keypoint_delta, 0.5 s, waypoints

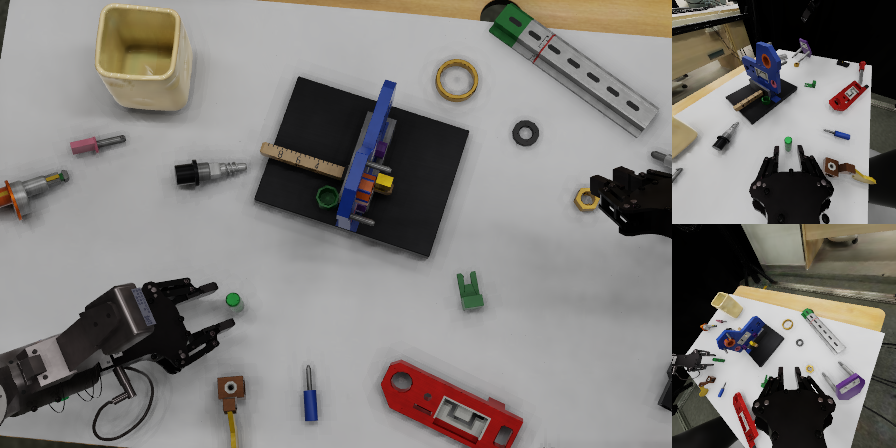R 251 917 229, -50 70 50, 86 35 38, 20. L -124 1041 129, 78 50 38, 43 0 -90, 33. Camera 1087, 0 98 20, 100 0 0

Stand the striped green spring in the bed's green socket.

R500500500496499498504502501 L513510505503500497498499505
